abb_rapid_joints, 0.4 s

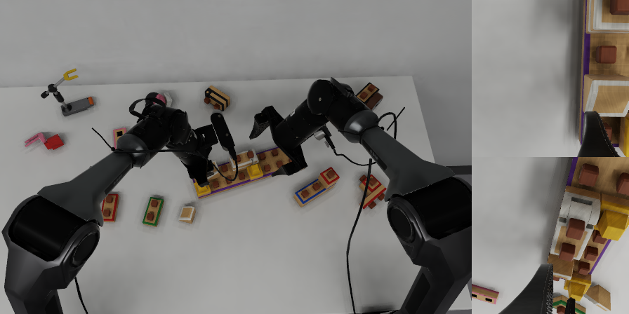R joints 17 112 -85 28 62 68, 362 -89 109, -2 45 -89, -89 -42 -19, 90. L joints -28 115 -87 -13 55 50, 358 45 75, 6 -25 -97, -96 -27 1, 36. Camera 5 1 853, 43 -3 -90, -6 -100 1
T_ROB_R: MoveAbsJ [17.0,112.0,-84.8,27.9,62.4,68.1], vmax, fine, tool0;
T_ROB_R: g_MoveTo 89.7;
T_ROB_L: MoveAbsJ [-27.7,115.5,-87.1,-12.7,55.3,50.3], vmax, fine, tool0;
T_ROB_L: g_MoveTo 36.0;

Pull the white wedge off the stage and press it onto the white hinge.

T_ROB_R: MoveAbsJ [17.3,121.5,-92.1,31.4,66.2,77.6], vmax, fine, tool0;
T_ROB_R: g_MoveTo 89.8;
T_ROB_L: MoveAbsJ [-27.5,115.1,-87.1,-12.7,55.3,50.3], vmax, fine, tool0;
T_ROB_L: g_MoveTo 35.2;
